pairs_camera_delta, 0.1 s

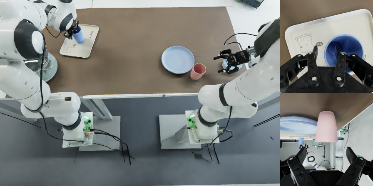R 454 -167 949, -90 25 36, 10 91 -39, 88. L -464 -400 1092, -28 19 94, 41 -86 30, 45. Camera 930, 0 -40 -92

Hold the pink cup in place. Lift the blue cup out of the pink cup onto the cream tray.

R: rotation rx=+0.1 ry=+0.0 rz=-0.1 grip=+1 | L: position x=+1 y=-15 z=-43 rotation rx=-0.6 ry=+0.1 rz=+0.1 grip=-1
